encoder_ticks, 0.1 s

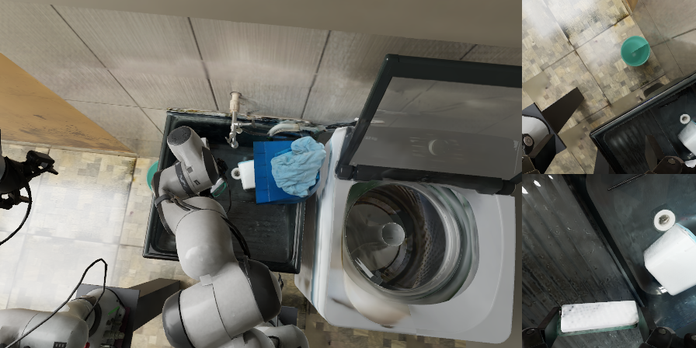R joints 29 21 -3 -118 -5 122 -34, 472 -83 595, -20 -20 -96, 88 -47 -9, 77. L joints -2 -33 2 -126 1 93 -58, 370 303 946, 0 -1 -100, 85 -53 1, 88. Camera 282 -260 1749, 22 2 -98, 11 -99 0
2374,2284,2014,711,1992,3437,1659,77,2030,1669,2074,614,2060,3102,1385,88

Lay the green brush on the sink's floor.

2366,2356,2026,754,2018,3476,1642,38,2030,1669,2074,614,2060,3102,1385,88
